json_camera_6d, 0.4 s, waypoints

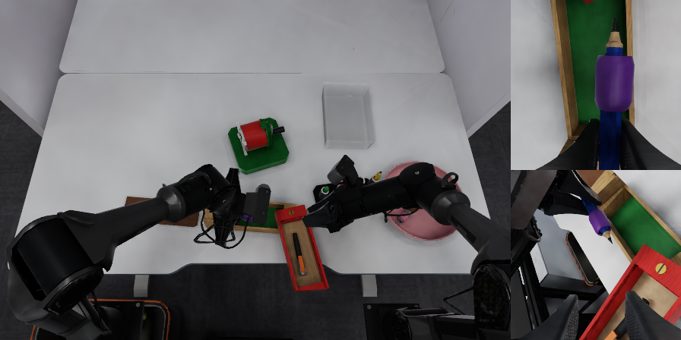R 118 96 742, -78 31 54, 43 -35 83, 33. L -49 97 813, 11 30 95, -17 95 -28, 13. Camera 876, 0 -41 -91
{"right": {"position": [0.118, 0.096, 0.742], "rotation": [-0.447, -0.884, -0.138, 0.431, -0.348, 0.833], "gripper": 0.033}, "left": {"position": [-0.049, 0.097, 0.813], "rotation": [0.980, 0.129, -0.153, -0.167, 0.946, -0.278], "gripper": 0.013}}

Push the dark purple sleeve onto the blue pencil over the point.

{"right": {"position": [0.119, 0.098, 0.741], "rotation": [-0.452, -0.881, -0.137, 0.426, -0.348, 0.835], "gripper": 0.033}, "left": {"position": [-0.037, 0.096, 0.822], "rotation": [0.989, 0.037, -0.143, -0.091, 0.917, -0.389], "gripper": 0.000}}
